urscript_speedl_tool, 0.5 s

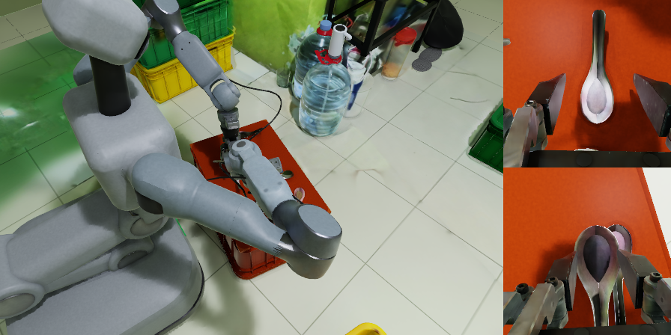R 49 996 598, 22 97 3, 13 0 -99, 36. L -62 1005 770, 10 93 -37, -96 0 -27, 58. Camera 1318, 0 79 61, 100 0 0

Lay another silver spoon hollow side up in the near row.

speedl(in_tool([-0.016, -0.086, 0.058, 0.12, -0.04, -0.56]), a=5) # right
rq_move(192) # right
speedl(in_tool([0.000, 0.000, 0.000, 0.00, 0.00, 0.00]), a=5) # left
rq_move(109) # left
